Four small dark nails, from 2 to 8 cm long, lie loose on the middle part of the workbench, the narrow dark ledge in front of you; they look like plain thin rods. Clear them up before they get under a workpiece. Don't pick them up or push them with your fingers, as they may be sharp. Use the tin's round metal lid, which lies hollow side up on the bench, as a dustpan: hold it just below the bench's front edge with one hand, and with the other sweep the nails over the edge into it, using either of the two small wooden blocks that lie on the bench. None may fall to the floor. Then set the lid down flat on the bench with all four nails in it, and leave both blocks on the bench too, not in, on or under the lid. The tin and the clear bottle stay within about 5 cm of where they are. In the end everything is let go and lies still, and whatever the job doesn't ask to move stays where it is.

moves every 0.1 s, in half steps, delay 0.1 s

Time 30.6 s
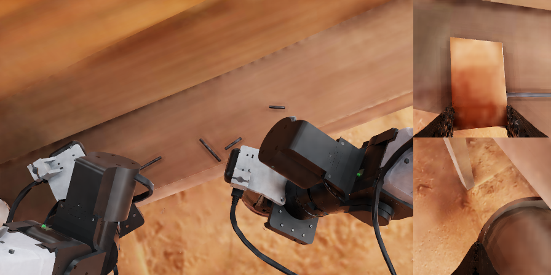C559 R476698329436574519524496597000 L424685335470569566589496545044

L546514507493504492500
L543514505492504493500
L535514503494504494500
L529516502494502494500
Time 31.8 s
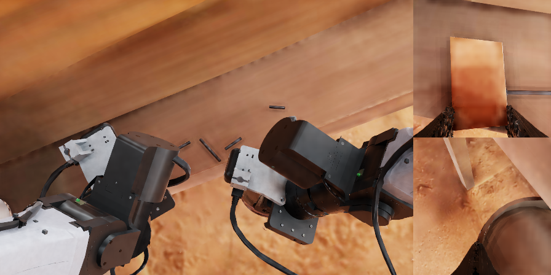C559 R476698329436574519524496597000 L434684339472570566590495544044

L507516495
L507516495
L507516495
L507516495
L509516496
L507516495
L507514495
L507514495
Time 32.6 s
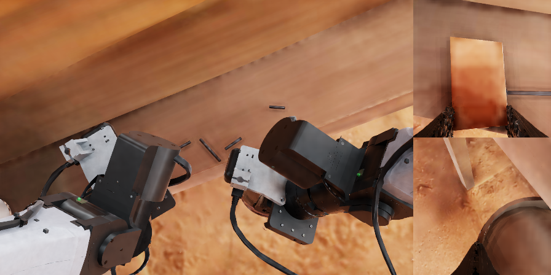C559 R476698329436574519524496597000 L435684339472570565589495545044

L507514495
L507514495
L507514495
L507514495
L507514495
L507512495
L505512496
L498494495496506498500
L494476494498512499500
L490464493497516501500
L488454493497518501500
L488450496500522500500
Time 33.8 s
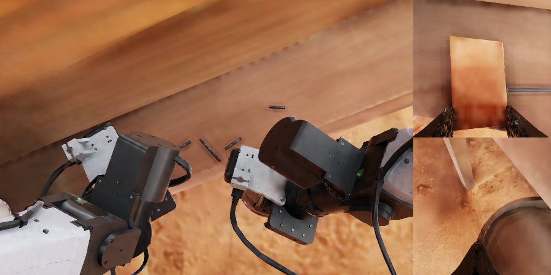C559 R476698329436574519524496597000 L435684338473571565591497541044

L484446500504522502500
L479444509507528504500
L479440518513534505500
L482436529517542507500
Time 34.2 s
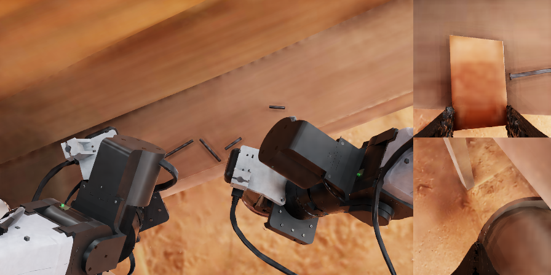C559 R476698329436574519524496597000 L435684335481575564596499529044

L485434535521550507500
L491432538521550507500
L495430538524548506500
L500428538525546504500
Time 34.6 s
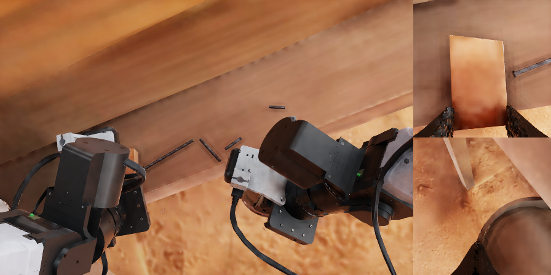C559 R476698329436574519524496597000 L432684334492575565600503508044

L498428538527546505500
L495426538528544504500
L494426540528544504500
L495424538528546504500
